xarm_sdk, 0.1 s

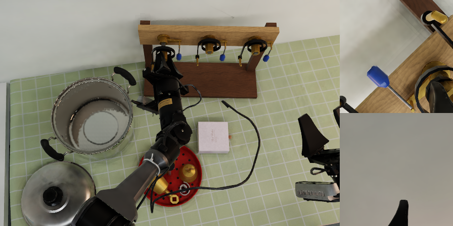R 236 -212 448, 89 34 30, -20 -30 93, 74. L 512 25 228, 99 -4 -14, 13 68 72, 20. Camera 95 74 987, 33 -5 -94, -15 -99 0
right.set_servo_cartesian([236.1, -211.9, 448.0, 72.3, -11.6, 114.7])
right.set_gripper_position(623)
left.set_servo_cartesian([511.8, 25.4, 227.6, 101.3, 42.8, 95.4])
left.set_gripper_position(169)

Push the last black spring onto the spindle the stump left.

right.set_servo_cartesian([236.1, -211.8, 448.1, 72.3, -11.6, 114.7])
right.set_gripper_position(629)
left.set_servo_cartesian([514.7, 27.3, 226.8, 101.2, 42.7, 95.6])
left.set_gripper_position(0)
